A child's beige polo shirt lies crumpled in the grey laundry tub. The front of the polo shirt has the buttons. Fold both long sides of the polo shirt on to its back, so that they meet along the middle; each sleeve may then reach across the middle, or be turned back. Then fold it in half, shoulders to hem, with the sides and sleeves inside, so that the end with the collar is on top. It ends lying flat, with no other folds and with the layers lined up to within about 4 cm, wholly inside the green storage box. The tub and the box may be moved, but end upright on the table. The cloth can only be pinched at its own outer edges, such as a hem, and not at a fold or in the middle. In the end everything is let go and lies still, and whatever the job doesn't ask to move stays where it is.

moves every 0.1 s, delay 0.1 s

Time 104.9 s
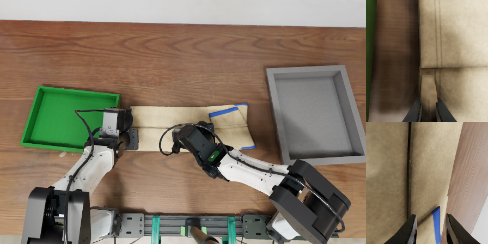C571 R524713317504573568486433573026 L461720311505591541600496498012

R488492492465501508500 L499494500
R484494489461501510500 L499489500
R487490486468501509500 L497473500501502501490
R488482485478500509500 L496458502502503501490
R506479483489513512500 L492442506505504502490
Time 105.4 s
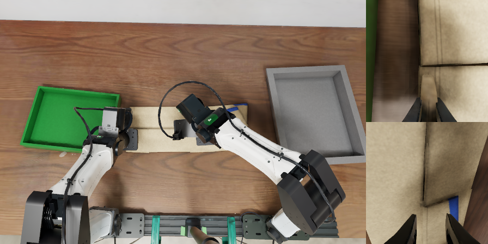C571 R525705314506595532491469595026 L460715309504593538600496498012

R525482482495527514500 L488434508505505502490
R543482479498538515500 L480437510505506503490
R551485475499543515500 L473442513505507503490
R553489473499544514500 L459460515504508504490
R553492472498545514500 L448474516503510504490
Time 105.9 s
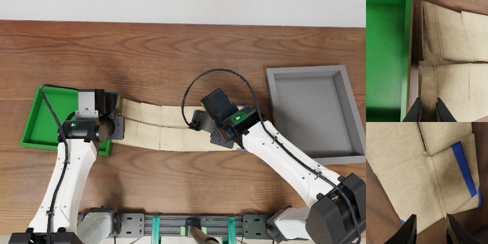C571 R541696309505595530537470588026 L450691314503591542600499496012

R552492473499545514500 L441494512501509503490
R551492474500545514500 L440506508499509502490
R551493474501544514500 L442513506500509501490
R551493474501544514500 L442515507501509501490
R550494474502543514500 L442518507502509500490
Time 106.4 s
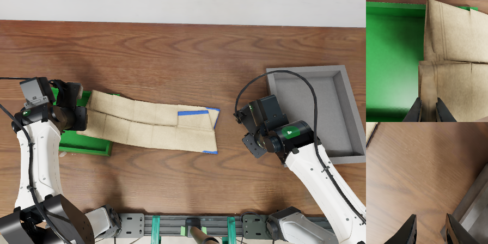C571 R567690300510595530585476547026 L423693318501592540600501495012

R548494475502543514500 L442519507502508500490
R547495475503542514500 L444520507503508501490
R547496476503541514500 L446519507503507501490
R544496476504539513500 L450517507503506505490
R541496478504537513500 L453516506503506508490
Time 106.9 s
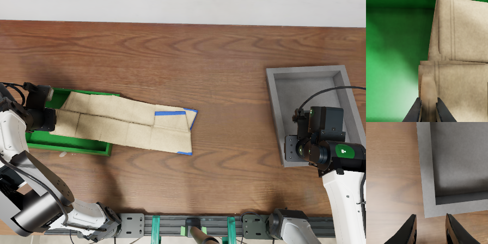C571 R592684291517594530598487485026 L398703321501591541600502492012

R529497484504527511500 L459515505502505509490
R518497491504519510500 L460516503501504509490
R505497498504508507500 L469513500500503508490
R498497502504503505500 L476510497499502507490
R494498503503500504500 L485505496499501505490
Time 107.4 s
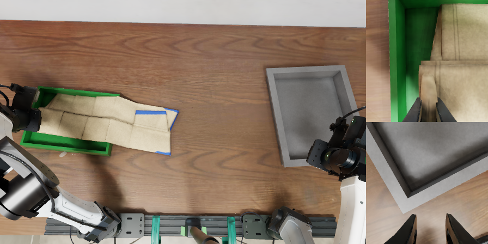C571 R602683286518594527591495458026 L385708323494590544599512488012

R495497503503499503500 L490502497499501503490
R495497503502499503500 L493502497
R495497503502499503500 L494502497
R496498502502499502500 L495502496
R497499501 L495502496
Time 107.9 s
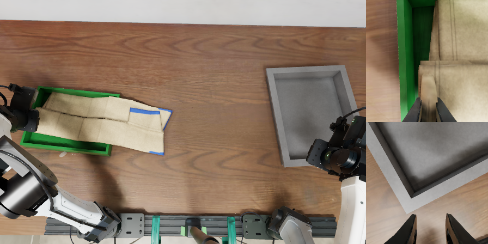C571 R601683287516594529591498458026 L383709323493589544598514487012

L496502496
L498501497
hold
hold
hold
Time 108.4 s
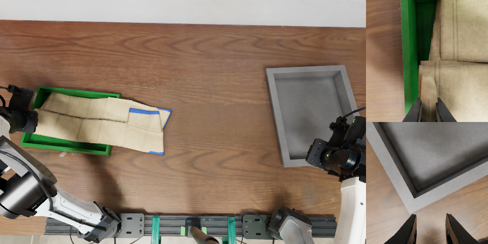C571 R600683287515594530591499459026 L382709323492590543598515487012

hold
hold
L500500500500499500514
L500500500500499500508
L500500500500500500505
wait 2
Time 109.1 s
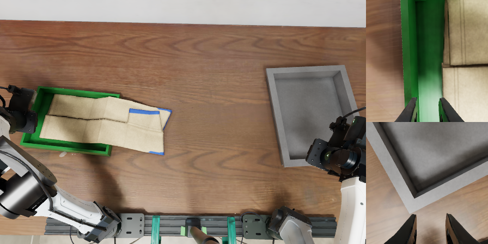C571 R600683287515594530591499459026 L382709322492590543598515487020

hold
hold
hold
hold
L501494499
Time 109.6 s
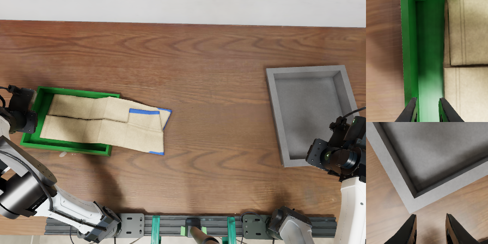C571 R600683287515594530591499459026 L382709322492590543598515487020

L502487497
L503471492
L504455490
L518447495502501501500
L533446502502503501500
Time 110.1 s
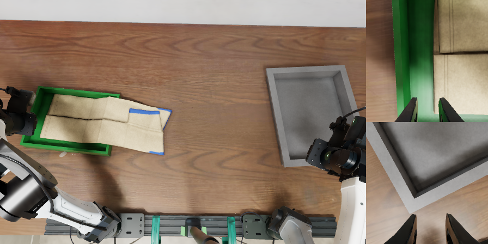C571 R600683287515594530591499459026 L385702318496592538599510488020

L553459507499504499504
L568471511496504496500
L574479510494503496500
L574484507492501496500
L573488505492499498500
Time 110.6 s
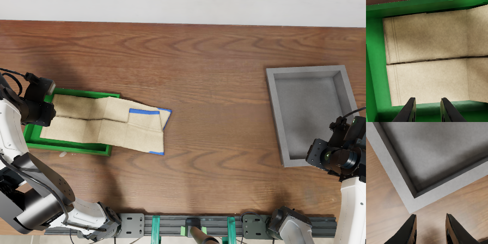C571 R600683287515594530591499459026 L411691321505595531597502478023

L573492504491498499500
L572497503491498500500
L572501501491497501500
L570505502491497503500
L569508502491497504500
